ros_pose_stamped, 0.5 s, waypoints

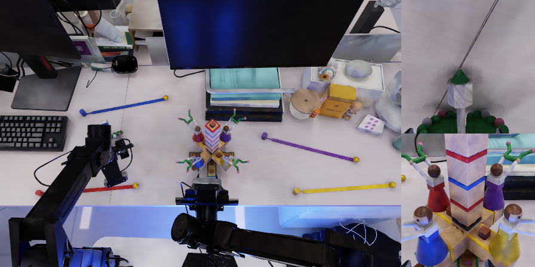R 241 12 163, 96 0 -26, 0 -100 1, 45. L 346 339 70, 40 17 -90, -39 92 -1, 52. Camera 13 3 945, 43 4 -90, 4 -100 -3
right_pose: {position: {x: 0.2408, y: 0.0118, z: 0.1633}, orientation: {x: 0.795, y: 0.003, z: 0.607, w: 0.004}}
right_gripper: {position: 0.0447}
left_pose: {position: {x: 0.3458, y: 0.3389, z: 0.0701}, orientation: {x: -0.196, y: 0.955, z: 0.041, w: 0.220}}
left_gripper: {position: 0.0516}

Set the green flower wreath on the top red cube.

right_pose: {position: {x: 0.2408, y: 0.0118, z: 0.1634}, orientation: {x: 0.795, y: 0.004, z: 0.606, w: 0.004}}
right_gripper: {position: 0.0463}
left_pose: {position: {x: 0.3682, y: 0.3487, z: 0.0161}, orientation: {x: -0.196, y: 0.955, z: 0.041, w: 0.219}}
left_gripper: {position: 0.0510}
